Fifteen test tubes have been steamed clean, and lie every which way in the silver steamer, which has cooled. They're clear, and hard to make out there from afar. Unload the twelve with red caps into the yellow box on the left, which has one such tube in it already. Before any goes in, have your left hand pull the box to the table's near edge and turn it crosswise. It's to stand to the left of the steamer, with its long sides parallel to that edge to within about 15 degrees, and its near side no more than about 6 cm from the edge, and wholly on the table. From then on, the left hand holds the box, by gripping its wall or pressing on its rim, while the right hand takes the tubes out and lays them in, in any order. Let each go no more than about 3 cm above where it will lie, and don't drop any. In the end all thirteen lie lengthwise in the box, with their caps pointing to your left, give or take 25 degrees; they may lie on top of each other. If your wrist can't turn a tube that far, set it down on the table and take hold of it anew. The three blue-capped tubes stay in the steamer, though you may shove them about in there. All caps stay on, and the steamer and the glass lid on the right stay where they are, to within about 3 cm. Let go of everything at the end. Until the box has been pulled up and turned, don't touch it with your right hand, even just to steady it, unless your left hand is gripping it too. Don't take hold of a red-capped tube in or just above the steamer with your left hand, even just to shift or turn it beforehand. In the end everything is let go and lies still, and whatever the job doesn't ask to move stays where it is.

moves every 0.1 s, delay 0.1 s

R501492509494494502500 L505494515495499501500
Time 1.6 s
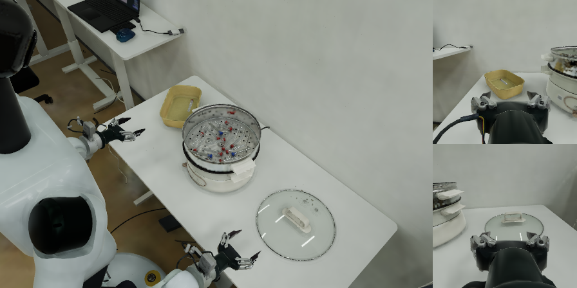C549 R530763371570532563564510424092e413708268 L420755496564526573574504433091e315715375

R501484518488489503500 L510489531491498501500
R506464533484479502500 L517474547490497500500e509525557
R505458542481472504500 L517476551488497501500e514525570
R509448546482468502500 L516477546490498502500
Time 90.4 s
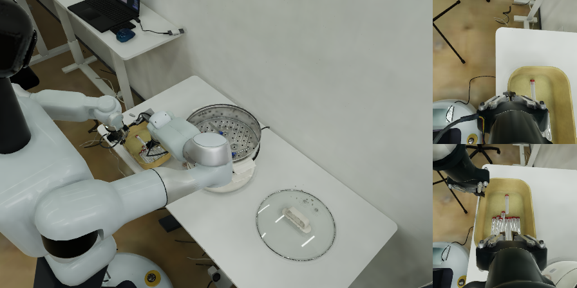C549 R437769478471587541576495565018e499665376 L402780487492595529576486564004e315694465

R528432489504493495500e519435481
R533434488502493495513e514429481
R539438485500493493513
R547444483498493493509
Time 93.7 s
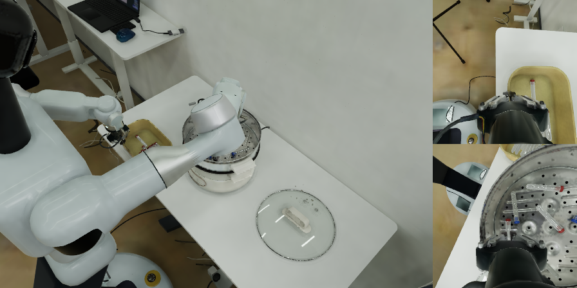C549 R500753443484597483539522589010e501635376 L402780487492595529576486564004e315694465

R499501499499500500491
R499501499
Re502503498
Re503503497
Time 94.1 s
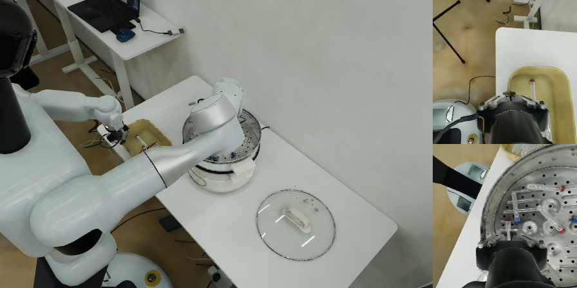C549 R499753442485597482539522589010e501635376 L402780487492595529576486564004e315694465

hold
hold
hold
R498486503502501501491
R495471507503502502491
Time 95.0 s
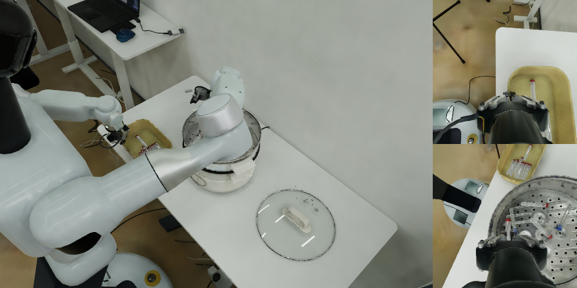C549 R491738448475597497545515588010e505629367 L402780487492595529576486564004e315694465

R453461528514508509491e512504476
R449467529513508510491
R443481529511507509491
R443490530510507508491
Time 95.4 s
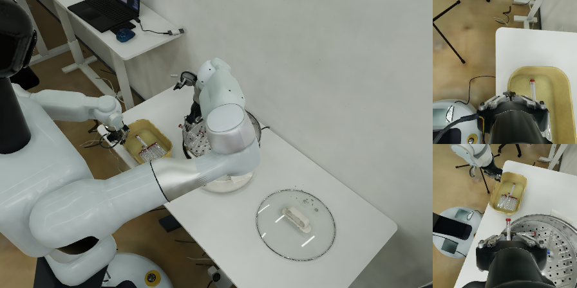C549 R472724460464591519555505583010e509630360 L402780487492595529576486564004e315694465

R442506528508506507491
R443516528506505506491e494522521
R447531524504505505491e490524527
R453540521503505503491
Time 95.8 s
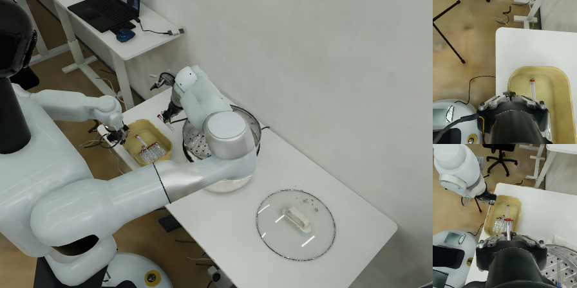C549 R451728473459585533564501577010e508639364 L402780487492595529576486564004e315694465

R461552514500506502491
R466556511499506502491
R475559509499506501491e484535522
R480562507498506500491e482533521
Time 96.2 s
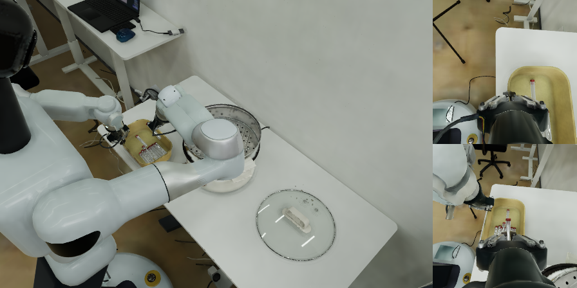C549 R438748479461584538571501570010e503654373 L402780487492595529576486564004e315694465

R486564504498506498491
R486563504498506499491
R489552502498503500491
R493541503
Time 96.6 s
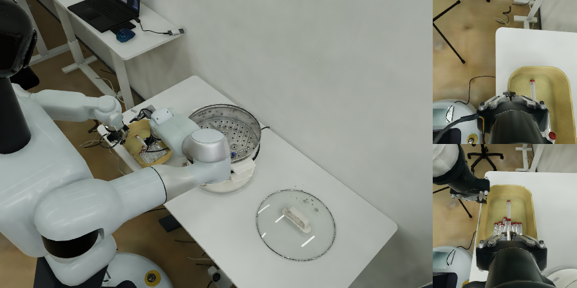C549 R433773481465585539577502564010e496667380 L402780487492595529576486564004e315694465

R497526504
R498518503
R499507503500500500514
R501505500500500500508
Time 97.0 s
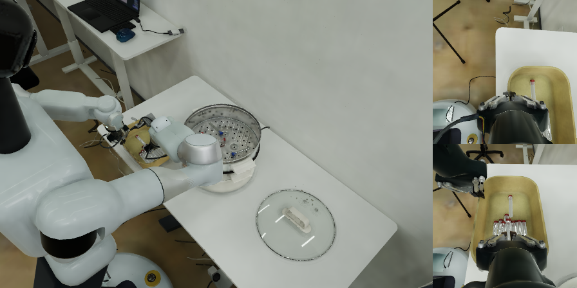C549 R431782482465585539577502564011e492673382 L402780487492595529576486564004e315694465

R502502500500500500505
R502499502
R502499502
R502498502
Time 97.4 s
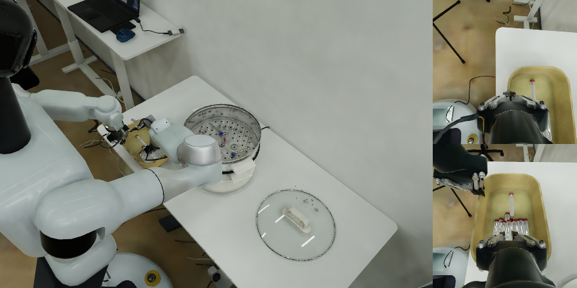C549 R431784482465585539577502564018e492674382 L402780487492595529576486564004e315694465

R502498502
R501499501
R501499501
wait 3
R503484498500503500500
R505468496500506501500
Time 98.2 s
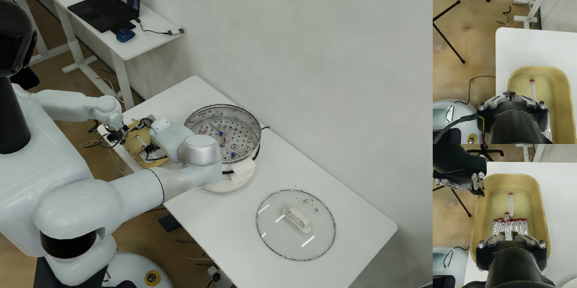C549 R431783481466585539577502563018e493674381 L402780487492595529576486564004e315694465

R508451495500515505500
R512444494500524508500
R515437493500528511500
R517435492499530513500e522494466
